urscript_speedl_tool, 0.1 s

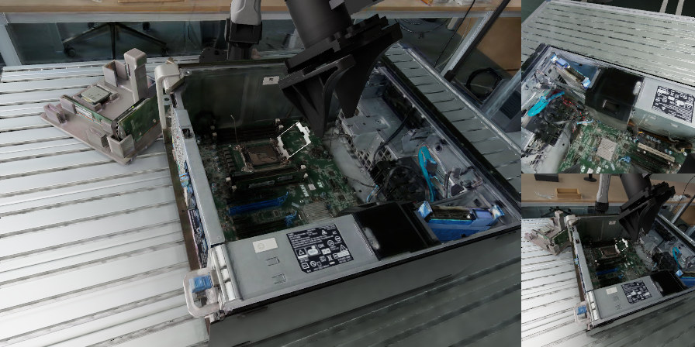R 132 262 323, 54 67 -52, -74 9 -66, 54. Camera 497, 11 76 64, 99 -15 0

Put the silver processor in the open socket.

speedl(in_tool([-0.042, 0.070, -0.074, -0.35, -0.08, 0.22]), a=5)
rq_move(63)
